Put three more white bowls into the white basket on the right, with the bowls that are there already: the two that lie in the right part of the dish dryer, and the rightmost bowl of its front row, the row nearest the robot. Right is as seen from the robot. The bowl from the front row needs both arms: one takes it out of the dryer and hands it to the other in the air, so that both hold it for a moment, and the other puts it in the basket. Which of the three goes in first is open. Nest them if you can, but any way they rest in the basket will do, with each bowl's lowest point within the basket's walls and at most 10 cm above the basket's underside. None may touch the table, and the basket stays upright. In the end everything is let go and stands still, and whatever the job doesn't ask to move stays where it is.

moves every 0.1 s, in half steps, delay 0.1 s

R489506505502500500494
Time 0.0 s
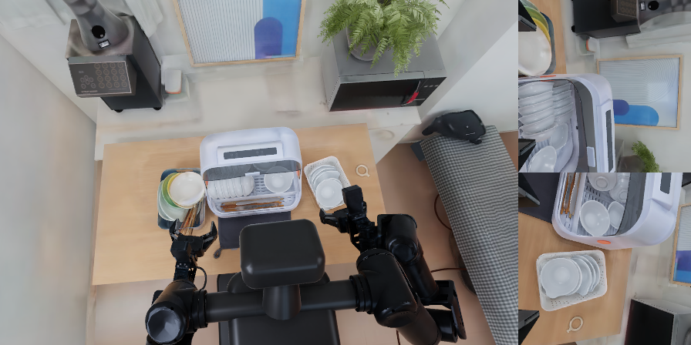C571 R559755309484577562596499527107e610735221 L445754299506526596600501493107e441711165

R478514511502500498494
R453524520506500501482e495510520
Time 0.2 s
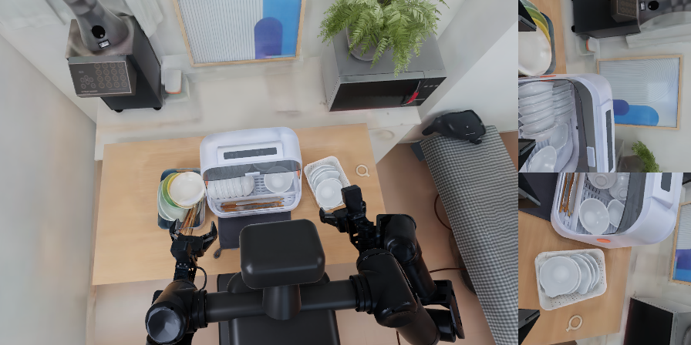C571 R557757311486576564597497525100e609736222 L445754299506526596600501493107e441711165

R438534530508502499485e491516525
R414548529508498499471
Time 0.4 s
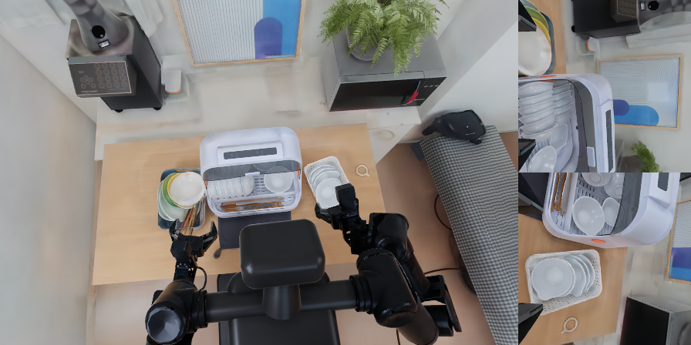C571 R553760313487574566597495524089e607738224 L445754299506526596600501493107e441711165

R400554540510500499478
R388556540510500501467
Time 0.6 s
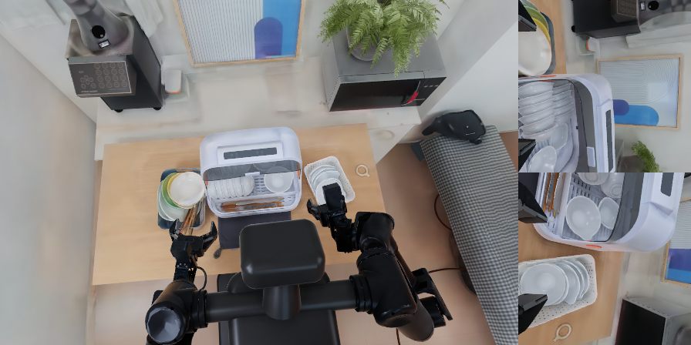C571 R542767320491570570597492521067e600743228 L445754299506526596600501493107e441711165

R386556542510498499477e449536554
R386558542512498500470e448532556
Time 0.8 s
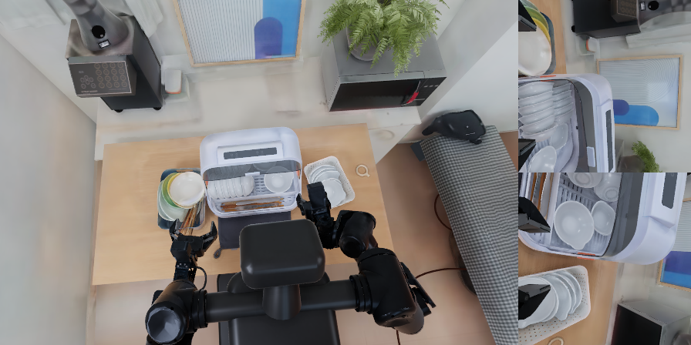C571 R534772323491568572597491521052e596746232 L445754299506526596600501493107e441711165

R391558546514500498480
R392558542512500498479
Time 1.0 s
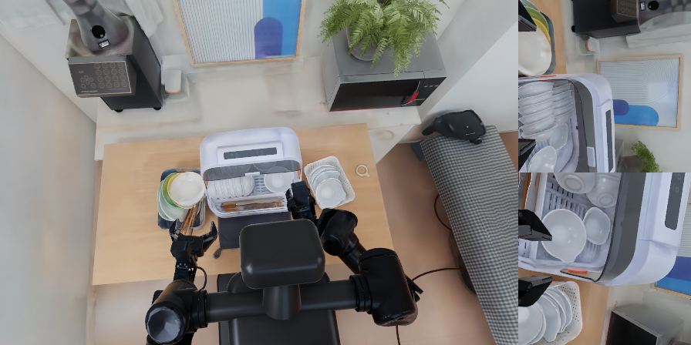C571 R522780329494563577597487519032e589750238 L445754299506526596600501493107e441711165

R393556545515502496487
R408546539515502496492
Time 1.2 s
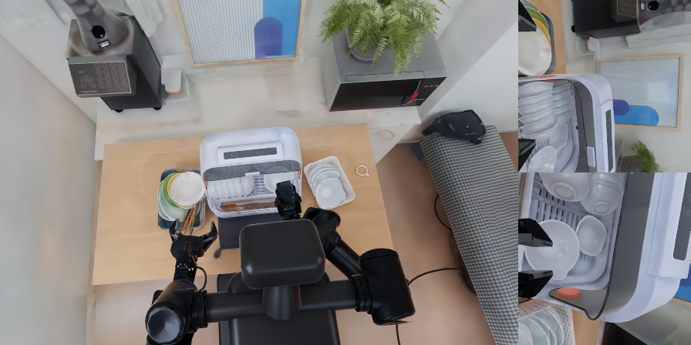C571 R515784333496559580598485516024e583751241 L445754299506526596600501493107e441711165

R419540530512500498500
R445528523508500497500e469504540
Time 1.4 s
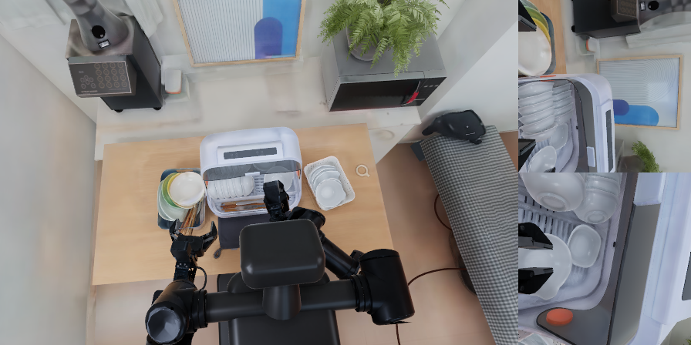C571 R507788337497555583597483515022e578753245 L445754299506526596600501493107e441711165

R462518513504500499500e483500536
R482504512
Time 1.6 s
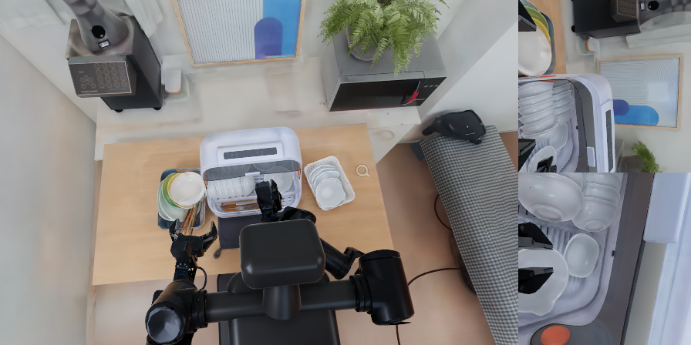C571 R503790338497554584597482514022e575753248 L445754299506526596600501493107e441711165

R494500503
hold
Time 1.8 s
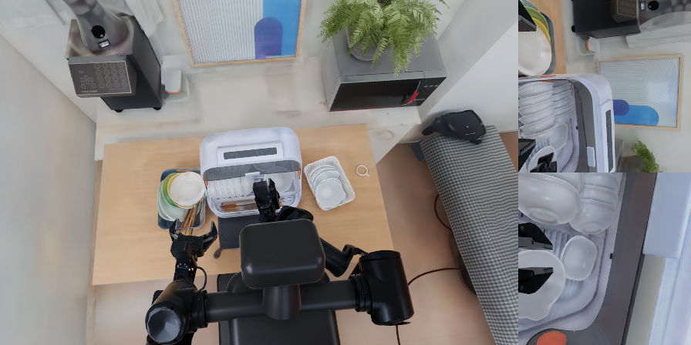C571 R502790338497554584597482515022e575753249 L445754299506526596600501493107e441711165

hold
R497510506
R497520510
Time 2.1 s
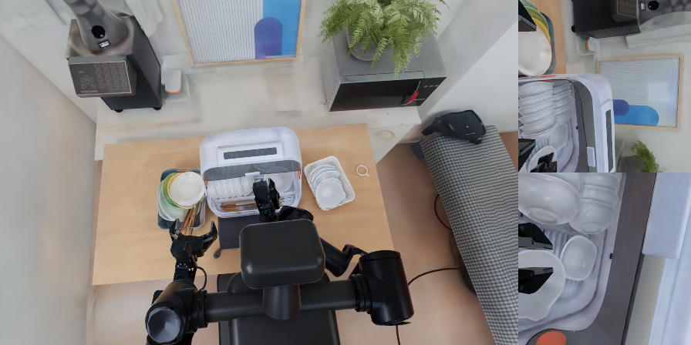C571 R502792339497554584597482514022e575753249 L445754299506526596600501493107e441711165

R498538516
R497548522e500498528
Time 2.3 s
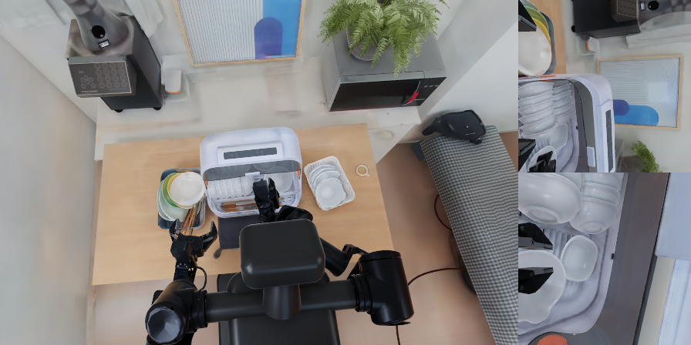C571 R502794341497554584597483514022e574753250 L445754299506526596600501493107e441711165

R497548522e500496532
R501540522
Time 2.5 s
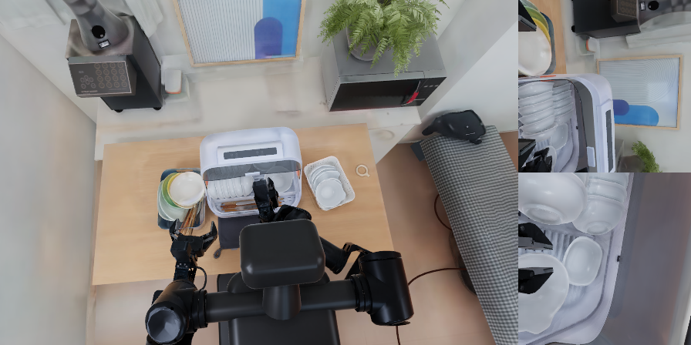C571 R502799343497554584597483514022e574753253 L445754299506526596600501493107e441711165

R500530516
R499522510
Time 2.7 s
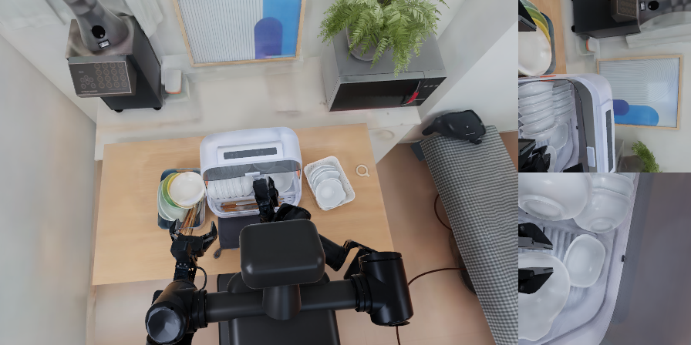C571 R502803344498554584597482514022e574753254 L445754299506526596600501493107e441711165

R497510506502498500478
R498502502502498498478e504498513
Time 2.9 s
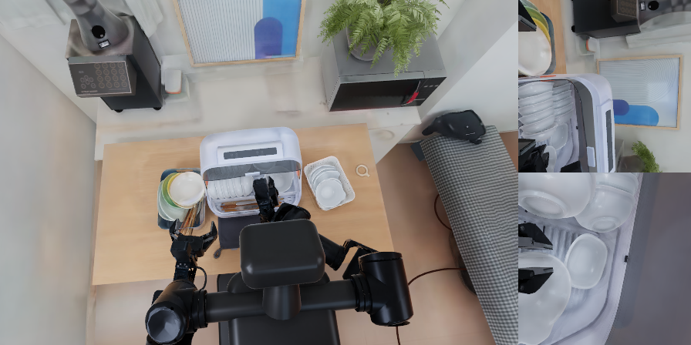C571 R502804345497553584597482515011e573753255 L445754299506526596600501493107e441711165

R498500500500500500489e505498511
R500504500498500500492
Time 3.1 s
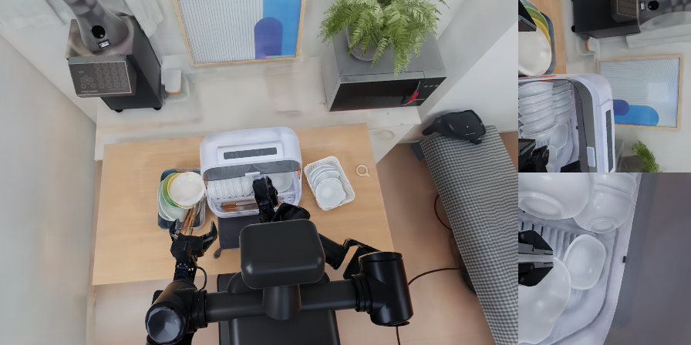C571 R501803345497553585597482514009e573752256 L445754299506526596600501493107e441711165

R500504498498500500492
R500504498500500498492
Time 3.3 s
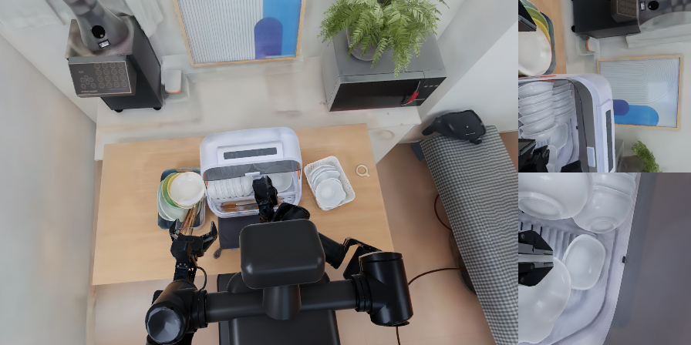C571 R501803345497553585597482514008e574752256 L445754299506526596600501493107e441711165

R496490498
R490474499
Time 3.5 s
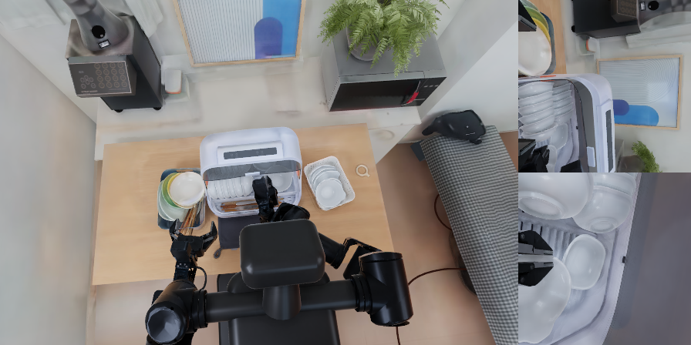C571 R502803345498553585597481514008e573752256 L445754299506526596600501493107e441711165

R480444501499502504492
R473422505501504506494
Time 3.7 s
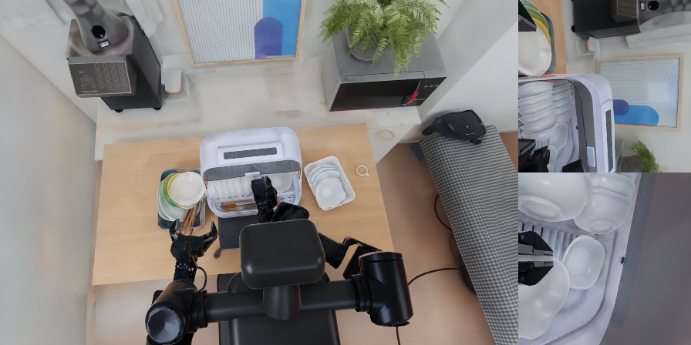C571 R500798344498554584597481514004e573752257 L445754299506526596600501493107e441711165

R476410501501508506500e489496523
R482406498501512506500e487496523
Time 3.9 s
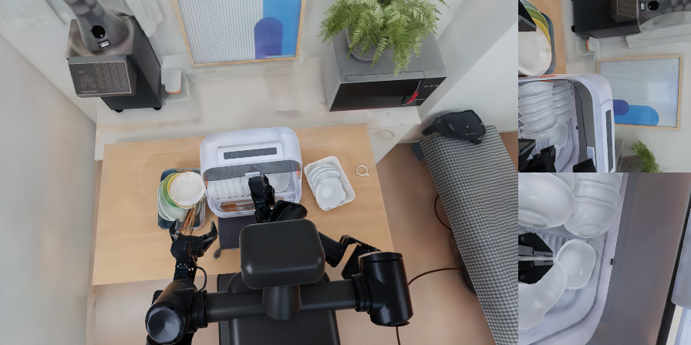C571 R498790344501555584598483510004e572752258 L445754299506526596600501493107e441711165

R503416478501516504500
R524432457498524504496
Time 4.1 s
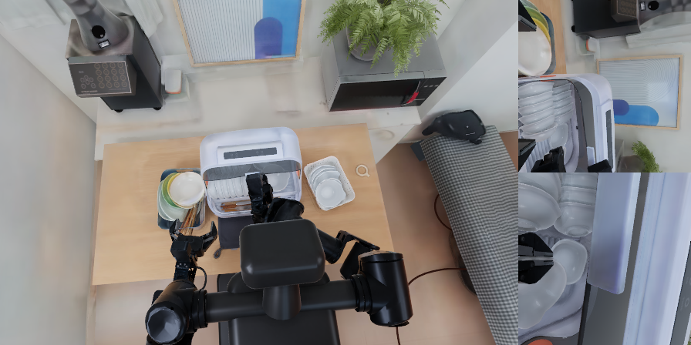C571 R498783342505554584598483505004e571752258 L445754299506526596600501493107e441711165

R556462429491532505497
R576480413489538507497
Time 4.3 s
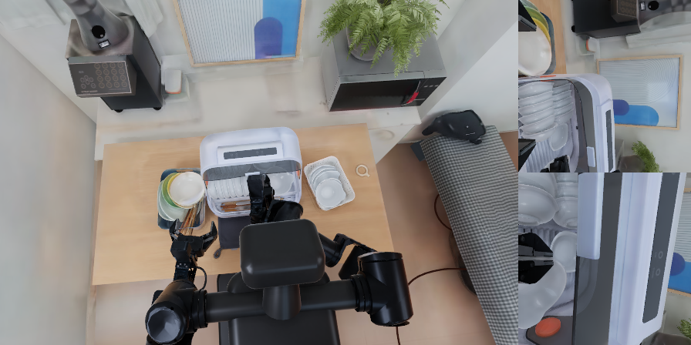C571 R506778333516557580598484491004e571753250 L445754299506526596600501493107e441711165

R598494430491542505497
R611498452497542506497e511498401
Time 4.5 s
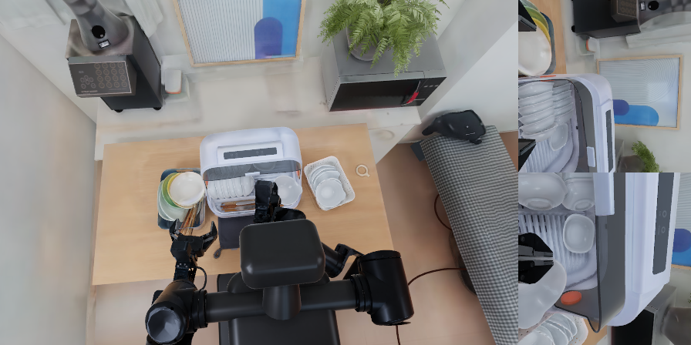C571 R516777327527559576596486477004e572753242 L445754299506526596600501493107e441711165

R626498490507544505497e511494413
R630504509511544506497
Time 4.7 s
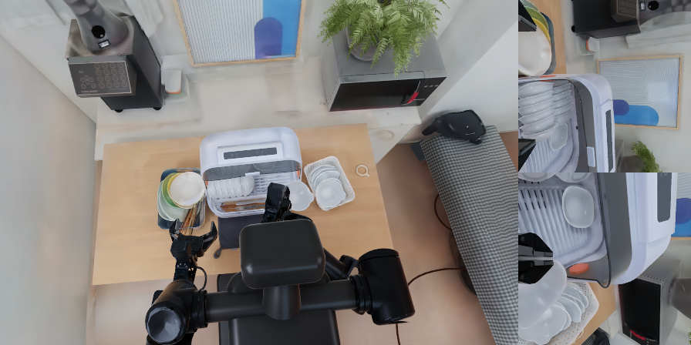C571 R526777327535558574593488466004e574753236 L445754299506526596600501493107e441711165

R630500537518542504497
R627498551520538503497e506496483
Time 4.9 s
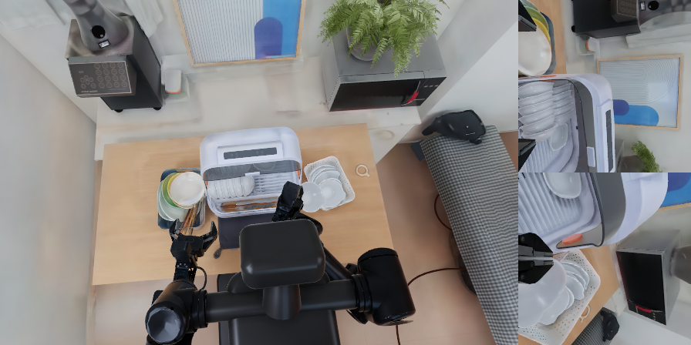C571 R542777332546553571586494449004e576752232 L445754299506526596600501493107e441711165

R611498549518532502497e496498487
R596500537514530504497
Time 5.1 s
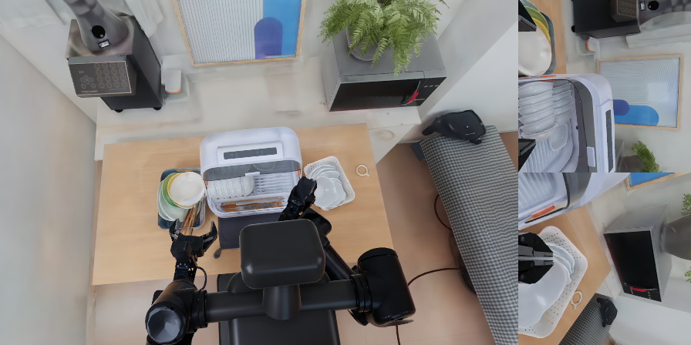C571 R552777336553549569580498440004e576752231 L445754299506526596600501493107e441711165

R567498527510522501497
R546498520508514501497
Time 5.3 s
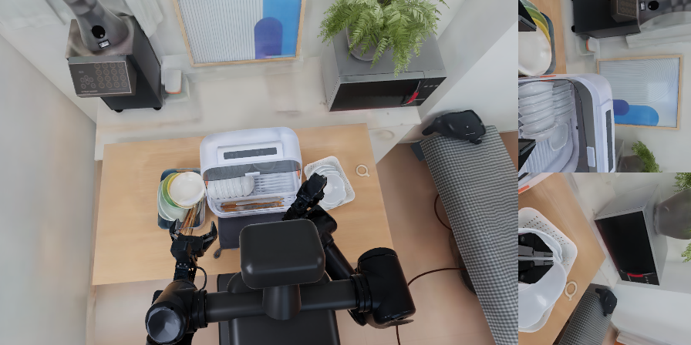C571 R558777339558548566575500434004e576752232 L445754299506526596600501493107e441711165

R521496513504506501497
R509494505
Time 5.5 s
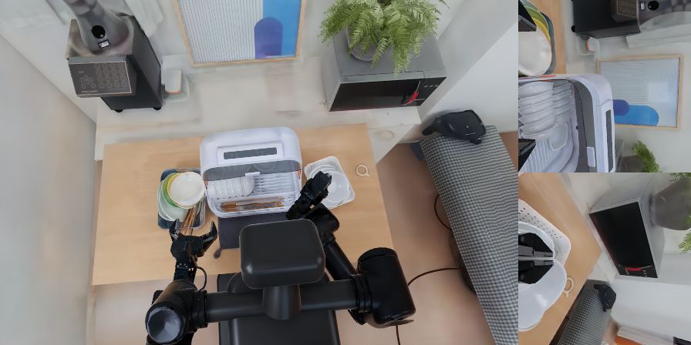C571 R560777339559547566575500433004e576752232 L445754299506526596600501493107e441711165

R502494502
R502494502
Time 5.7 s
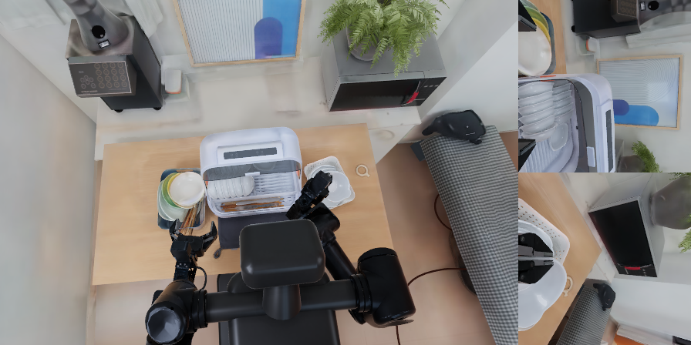C571 R560777339559547566575500433004e576752232 L445754299506526596600501493107e441711165

R502494502
R502494502
R502496502
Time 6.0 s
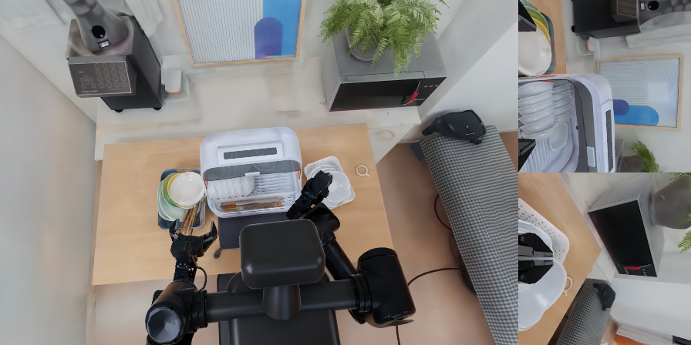C571 R560777339559547566575500433004e576752232 L445754299506526596600501493107e441711165

R502496502
hold
